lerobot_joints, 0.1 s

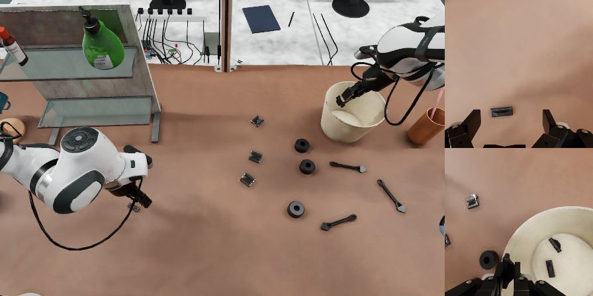R joints 3 19 3 -112 32 136 -45, 644 -389 180, 13 39 -91, 51 -81 -27, 16. L joints -39 3 1 -156 -4 163 -2, 332 266 71, 5 -8 -100, -54 -84 4, 80. Camera 14 2 887, 53 0 -85, 2 -100 1
{"right_j1.pos": 2.5, "right_j2.pos": 19.4, "right_j3.pos": 3.5, "right_j4.pos": -111.6, "right_j5.pos": 31.5, "right_j6.pos": 136.4, "right_j7.pos": -45.5, "right_grip.pos": 18, "left_j1.pos": -39.5, "left_j2.pos": 2.9, "left_j3.pos": 1.3, "left_j4.pos": -156.2, "left_j5.pos": -4.1, "left_j6.pos": 163.1, "left_j7.pos": -2.0, "left_grip.pos": 90}

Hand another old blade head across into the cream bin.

{"right_j1.pos": 3.1, "right_j2.pos": 19.0, "right_j3.pos": 1.5, "right_j4.pos": -112.7, "right_j5.pos": 27.2, "right_j6.pos": 140.0, "right_j7.pos": -45.1, "right_grip.pos": 0, "left_j1.pos": -38.9, "left_j2.pos": 5.3, "left_j3.pos": 2.5, "left_j4.pos": -156.7, "left_j5.pos": -1.1, "left_j6.pos": 164.1, "left_j7.pos": -4.5, "left_grip.pos": 89}
